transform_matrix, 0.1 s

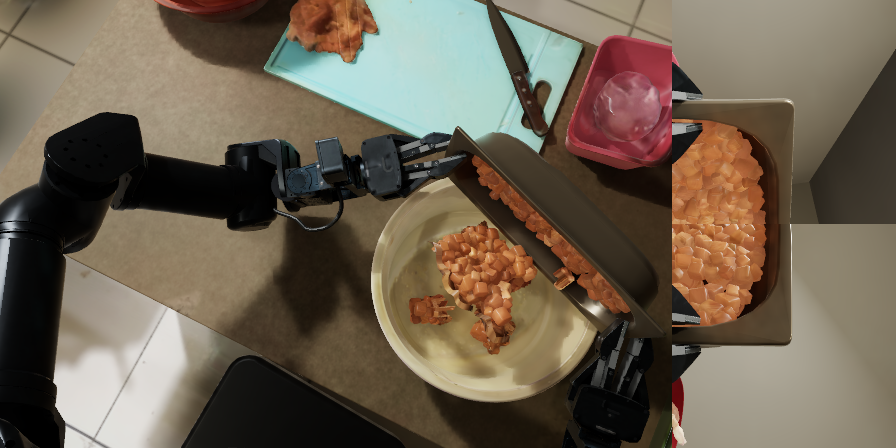R 432 -277 223, 95 18 26, 15 -98 11, 16. L 544 19 221, 59 -76 28, -77 -63 -8, 17. Camera 224 25 902, 22 12 -97, 49 -87 0
right matrix: -0.277 0.152 0.949 0.432 0.068 -0.982 0.177 -0.277 0.959 0.113 0.262 0.223; gripper: 0.016
left matrix: -0.239 -0.769 0.593 0.544 0.164 -0.634 -0.756 0.019 0.957 -0.084 0.278 0.221; gripper: 0.017

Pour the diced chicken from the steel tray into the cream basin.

right matrix: -0.328 0.136 0.935 0.430 0.093 -0.980 0.176 -0.276 0.940 0.145 0.308 0.216; gripper: 0.000
left matrix: -0.290 -0.764 0.576 0.541 0.188 -0.636 -0.748 0.017 0.938 -0.109 0.329 0.216; gripper: 0.000
